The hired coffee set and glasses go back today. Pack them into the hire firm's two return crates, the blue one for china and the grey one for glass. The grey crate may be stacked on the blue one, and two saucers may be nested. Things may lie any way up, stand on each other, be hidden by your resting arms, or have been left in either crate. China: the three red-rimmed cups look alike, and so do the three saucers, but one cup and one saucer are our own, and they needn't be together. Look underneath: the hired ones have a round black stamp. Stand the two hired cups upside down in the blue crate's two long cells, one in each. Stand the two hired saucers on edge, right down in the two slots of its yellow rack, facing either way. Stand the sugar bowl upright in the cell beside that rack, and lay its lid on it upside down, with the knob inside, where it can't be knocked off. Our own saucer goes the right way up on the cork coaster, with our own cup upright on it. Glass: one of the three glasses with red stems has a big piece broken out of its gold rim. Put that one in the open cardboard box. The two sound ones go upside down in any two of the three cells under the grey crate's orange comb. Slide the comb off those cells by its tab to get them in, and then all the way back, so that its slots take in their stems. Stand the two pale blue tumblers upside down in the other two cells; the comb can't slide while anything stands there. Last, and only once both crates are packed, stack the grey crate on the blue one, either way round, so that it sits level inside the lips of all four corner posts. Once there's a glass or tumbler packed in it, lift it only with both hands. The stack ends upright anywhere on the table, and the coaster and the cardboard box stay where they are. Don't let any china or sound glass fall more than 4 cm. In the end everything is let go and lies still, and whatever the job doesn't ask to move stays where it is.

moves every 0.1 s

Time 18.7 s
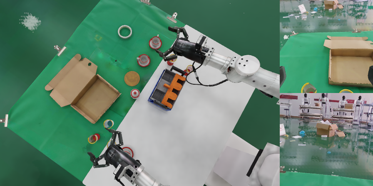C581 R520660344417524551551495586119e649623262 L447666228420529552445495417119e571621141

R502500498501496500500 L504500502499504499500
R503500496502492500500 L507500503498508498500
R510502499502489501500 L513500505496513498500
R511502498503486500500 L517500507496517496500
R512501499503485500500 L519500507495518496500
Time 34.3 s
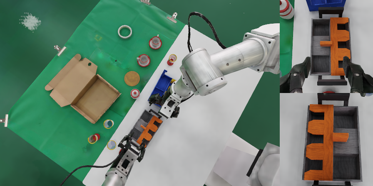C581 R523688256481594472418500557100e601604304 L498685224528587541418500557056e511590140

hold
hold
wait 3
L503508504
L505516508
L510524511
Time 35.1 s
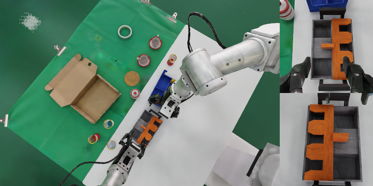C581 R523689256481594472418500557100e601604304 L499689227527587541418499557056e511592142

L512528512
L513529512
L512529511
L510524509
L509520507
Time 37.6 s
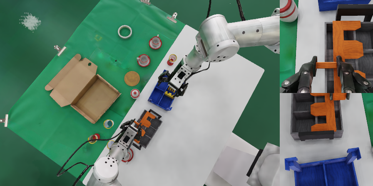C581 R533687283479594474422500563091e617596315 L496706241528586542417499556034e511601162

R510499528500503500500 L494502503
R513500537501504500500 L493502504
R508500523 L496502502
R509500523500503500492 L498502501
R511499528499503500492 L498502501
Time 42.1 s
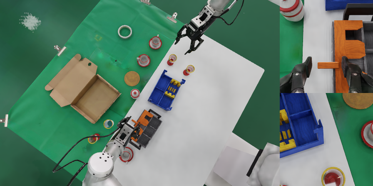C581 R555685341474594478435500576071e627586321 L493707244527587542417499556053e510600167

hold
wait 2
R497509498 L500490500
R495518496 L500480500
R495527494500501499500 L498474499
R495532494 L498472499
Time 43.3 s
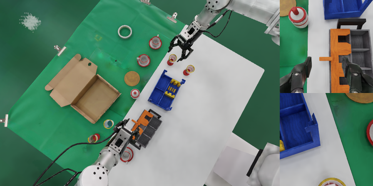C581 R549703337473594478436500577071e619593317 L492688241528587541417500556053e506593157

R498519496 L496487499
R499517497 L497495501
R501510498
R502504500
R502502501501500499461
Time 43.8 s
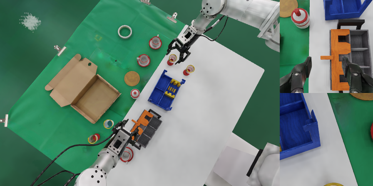C581 R548708336474594478436500577066e615596315 L491685240528587541417499556053e506592156

R502502501501500499461
R501501500500500500472
R502501500500500500486
R502501500500500500486
R502501500500500500486
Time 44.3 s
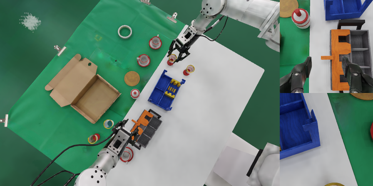C581 R548708336474594478436500577047e616595315 L491685240528587542417499556053e506592156

R501490500 L502495501503502501500
R501479500 L504489503507504502500
R498469499499500502490 L507483504511506503500
R496464498497501505490 L510479506514508504500
R495462497495502508490 L509480505513507504500
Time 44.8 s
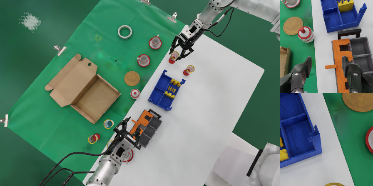C581 R548696335470592475437500578047e623592318 L494676243529579554424485563053e508592148

R497463496494502509490 L507483503511505503500
R498463496493502509490 L507484503510505503500
R498477498496502505490 L504492501506503502500
R498477499496502506490 L504492502506502502505
R496468495494502509490 L506487504509504503505
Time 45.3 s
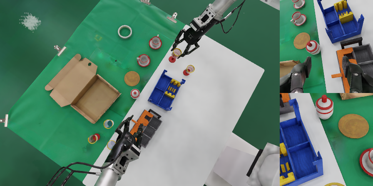C581 R547681333457584467441501580047e632589319 L497669245530571564430470565055e512593142

R498463498493503509490 L507485503510505504500
R498476498496502506490 L504491501506502502500
R498475499496502506490 L504491501506502502500
R497467495493503508490 L506486504509504504500
R497462497493503509490 L506485504510504504500
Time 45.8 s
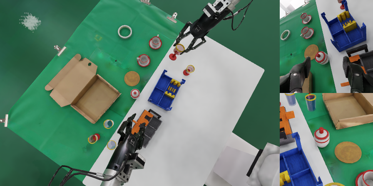C581 R546665331445574461445502583047e639586319 L500662247530562573437456564057e515593137

R499476498496501506490 L505491502506502503500
R498476498495502506490 L504492501506501503500
R497467495493503508490 L507486503509503504500
R498463498493503509490 L507486503509503504500
R499476498496501506490 L504491502506502503500
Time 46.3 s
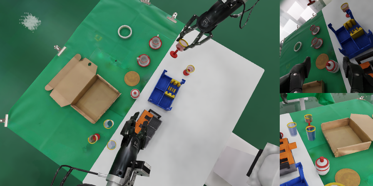C581 R545651329435562456447504585047e643584318 L503655249530553580443443559057e519594133

R499476499495501506490 L504491502506502503505
R498466496493502508490 L506486503509502505505
R498462498492503509490e510490501 L507485503510502505500
R500477498495501506490e506491502 L505492501506501503500
R500475494493502507490 L506487503508502505500
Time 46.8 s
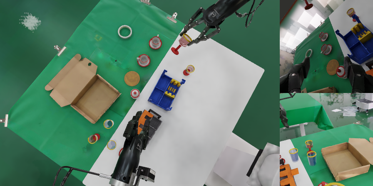C581 R544636327426547452449508586047e647582318 L505648251529542586451430552060e523596130

R494457488489503512490 L510478507514503508500
R493471478489502511490 L510479506514502507500e517512496
R491489469490501510490 L510483505511501506500
R491497465491501508490 L508483505510501505500
R490498465492501508490 L508484505510501505500
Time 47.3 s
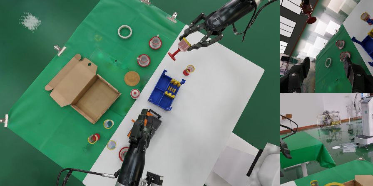C581 R539625314417523449451514586047e653585313 L509638254528526592463414536060e529600128

R490499464492500509490 L508485504510500506500
R489499463491500508490 L509484504510500506500
R492498477494500505490 L506490503506500503500
R493497477494500506490 L505491503506500503500
R489496471492501509490 L506487504509501505500
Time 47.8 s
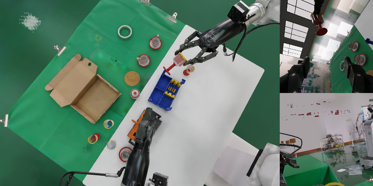C581 R534625300415506448450519584047e655594307 L512631255527514595471407522060e534604128

R488498464491501509490 L508485504509501505500
R492497477494501506490 L504491503505500503500
R493496480494500506490 L504495502504500502500
R491495479494500507490 L503495501504500502500
R493497478494500506490 L502496501
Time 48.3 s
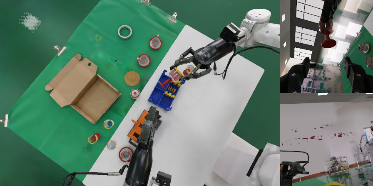C581 R530625286415490449448522582047e654604299 L514626257526507596477404513060e537607129

R494497483495501504490e496518483 L502497501502500501500
R495498486496501504490e496516484 L502497501
R496495494498501504490 L502499501
R497496495498500502490
R497497494498500502490
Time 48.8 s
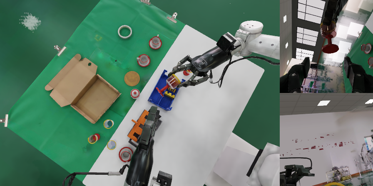C581 R528625281415484450447524581047e652609294 L514625257526505596478403511060e538607129

R497497493498500503490
R497497494498500503490
R497497494498500502490
R497496494498500503490
R498497496
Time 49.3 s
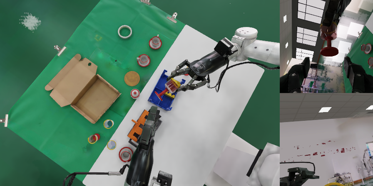C581 R527625277416479450446525580047e650612292 L514625257526505596477403511060e538607129

R499497499
R499497501
R499497501
R499497501
R500497500
R500497500
hold
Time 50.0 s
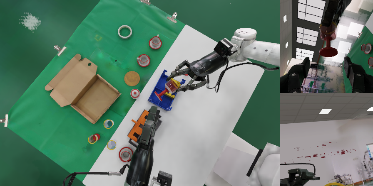C581 R527625277416478450446525580047e650612291 L514625257526505596477403511060e538607129

hold
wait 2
L502501508
L504501517501500501500
L506500523
L506501525
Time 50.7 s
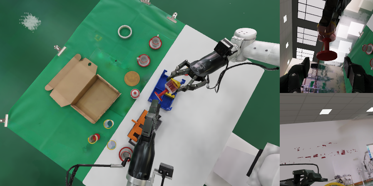C581 R527624277416478450446525580047e650612291 L516627264526505596478403511060e538610133

L506500522
L506499519
L503499511
L501499504
L500500500500500500467
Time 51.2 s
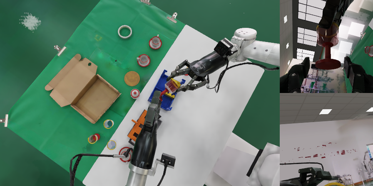C581 R527624277416478450446525580047e650612291 L517627270526505596478403511056e537612137

L500500500500500500467
L500500500500500500475
L500499500500500500486
L500500500500500500486
L500500500500500500486
R500501500500500499522
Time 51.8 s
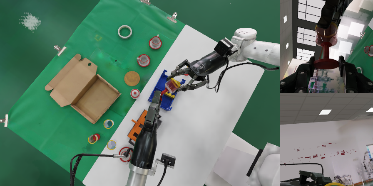C581 R527624277416478450446525580049e650612291 L517627270526505596478403511041e537612137

R500501500500500499522
R500501500500500500518
R500500500500500500505
hold
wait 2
R508502506
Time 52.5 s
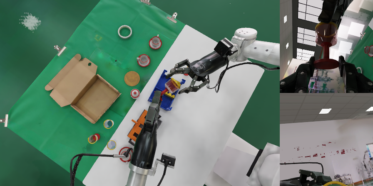C581 R527624277416478450446525580068e650612291 L517627270526505596478403511041e537612137

R517505511
R523508515
R525509516
R523513518504500497500 L499504496499500504490
R521517518507499495500 L498508492498500507490
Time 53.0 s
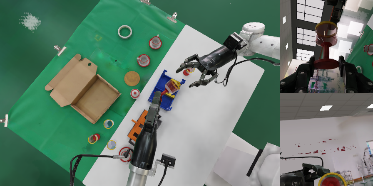C581 R539629284416482449446524581068e653608294 L517628269526507596482402512041e537611136

R519521519510498492500 L497513487497499511490
R518525520513497490500 L497516484497499515490
R511516514509498494500 L499511489498499510490
R511516514509498494500 L498511489497499509490
R516523516512497491500 L497515485496500514490
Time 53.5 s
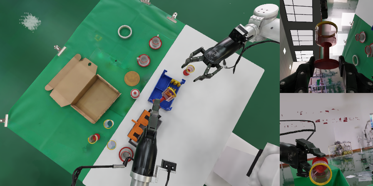C581 R547640292418504444445516582068e655601301 L516635263522517596504402517041e539609130

R512516515509498494500 L497512488497500511490
R512517514509497494500 L498512488497500510490
R516523516512496491500 L497516485496500514490
R511516515510498493500 L498512488497500510490
R512516514509497494500 L499512488497501510490
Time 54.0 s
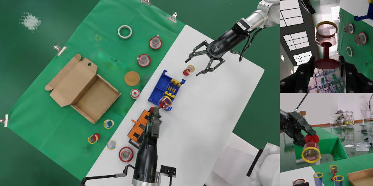C581 R553648300421523443443509582068e656594306 L515642257519526595522405522041e542606125

R516522515511495492500 L497516485496501514490
R511516515509497494500e497485512 L497512488497500510490
R511516515509496494500e496484512 L498512488496501510490
R518525517512494490500 L497516484495502514490
R512516515509496493500 L498511488497502510490
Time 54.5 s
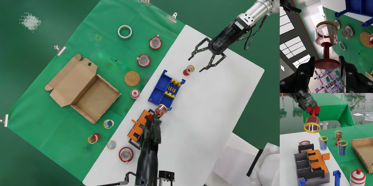C581 R561660307432545443437503577068e654588312 L513650250514537592544415528041e545602120

R510515514508496494500 L498512488496502510490
R516522516511495491500 L496516484495502514490
R511514515509496494500 L498512488496502510490
R511514514508495494500 L499513488496502509490
R515522517510494492500 L496516485495503513490e508496494
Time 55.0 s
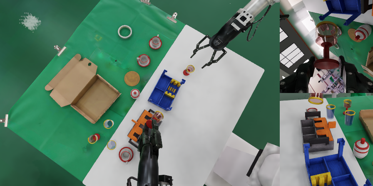C581 R569670315445565447430499571068e651584315 L511658242509547588564430532041e547599117

R509515513508496494500 L498512487496503509490
R509515513508495494500 L498511488496503509490
R516521516510492491500 L497516485494504513490
R509514513507495494500 L498512488495503509490
R508514513507495494500 L498512488495503510490
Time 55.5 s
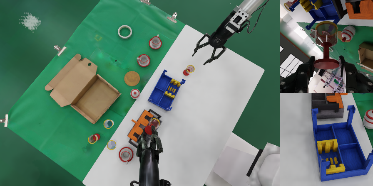C581 R576680323460579453423499564068e647583317 L509665236504556583578446533041e549597114

R515523517510493491500 L496517483494505514490
R507513511506496495500e493495505 L500511489496504508490
R503507506504497497500e495494504 L498512488495504508490
R509511509505496495500 L496517483493506513490
R504506504503498497500 L497521480492507514490
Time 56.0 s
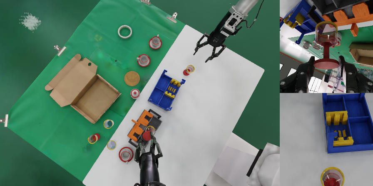C581 R581686328471587459418500558068e644582319 L507673228498565576590468529041e551594112

L496520481491507514490
L497520481491507514490
L499519483492508512490
L501512489495505507490
L499510493496503505490
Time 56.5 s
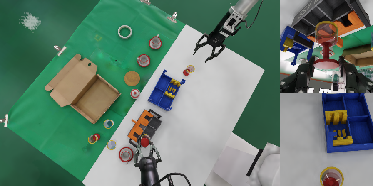C581 R580687328472587460418500558068e644582319 L505682219492574567597492521041e552591110

L500513493496503506490
L500513494497503505490
L501510495498502503490
L499510496
L500509499
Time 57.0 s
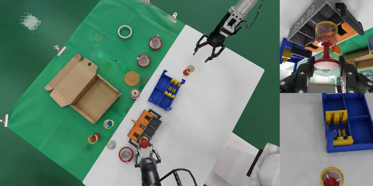C581 R581687328472587460418500558068e644582319 L505687217489576564598499517041e553592110

L501508500
L500507500
L500507500
Re499495503 L499507500500500501490
Re499495503 L499504501
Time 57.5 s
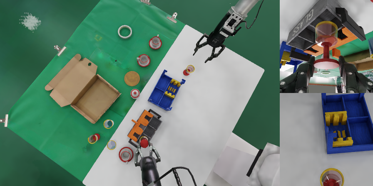C581 R581687328472587459419500558068e644581319 L505691216489576564599500517041e553594111

R502500502
hold
hold
hold
hold
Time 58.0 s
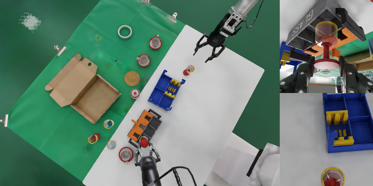C581 R581687328472587460418500558068e644581319 L505691217489576564598500517041e553595112

hold
hold
hold
L500504499499500499490
L500509498498500499490
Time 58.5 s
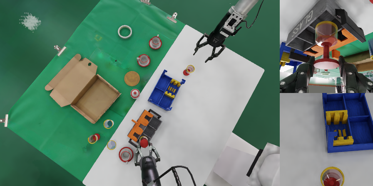C581 R581687328472587460418500558068e644581319 L504692216489577563598500517041e553595112

L501509499
L501507500
L501506500
L500506500
L500510501
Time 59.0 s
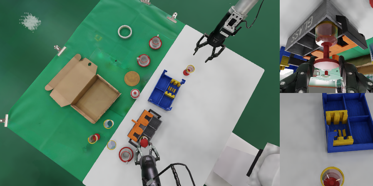C581 R581687328472587460418500558068e644581319 L505696216489577563599500517041e553597113

L500513500
L500513500
L500512500
L500510500
L500506500
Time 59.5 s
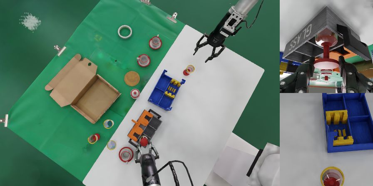C581 R581687328472587460418500558068e644581319 L505702216489577562598499517041e554600116

L500505500
L500506501
L501508500
L500507500
L500504500
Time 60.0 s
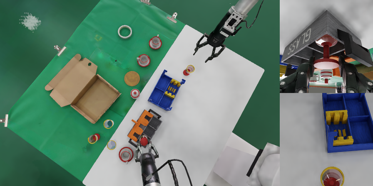C581 R581687328472587460418500558068e644581319 L505705216489577563598499517042e554602117

hold
hold
hold
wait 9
L501501499499500500514
L501501499499500500514
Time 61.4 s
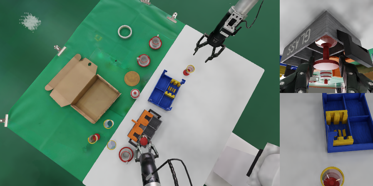C581 R581687328472587460418500558068e644581319 L504705216489578562598500518046e554602117

L501500500500501500512
L501499500501501500505
L500501499
L499501498
hold
